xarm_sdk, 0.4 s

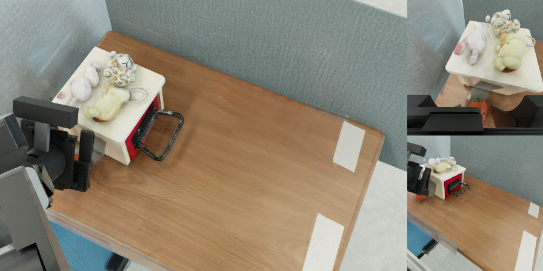R 244 208 30, 73 14 -67, 20 -98 1, 66. Camera 1 -162 846, 43 20 -88, 43 -90 0
arm.set_servo_cartesian([244.4, 208.4, 29.5, 178.9, -47.9, 12.1])
arm.set_gripper_position(758)

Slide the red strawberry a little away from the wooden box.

arm.set_servo_cartesian([241.7, 204.8, 19.3, 178.7, -46.9, 13.2])
arm.set_gripper_position(755)
